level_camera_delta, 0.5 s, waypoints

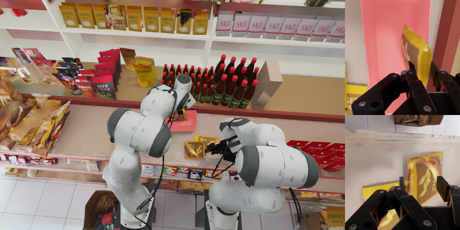R 232 1177 417, -58 82 1, -82 -58 2, 51. L 51 1111 670, -4 100 8, -1 -8 100, 25. Camera 1250, 1 87 50, 100 -1 0

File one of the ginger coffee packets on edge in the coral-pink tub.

R491504501500500500499 L500500498499500500516
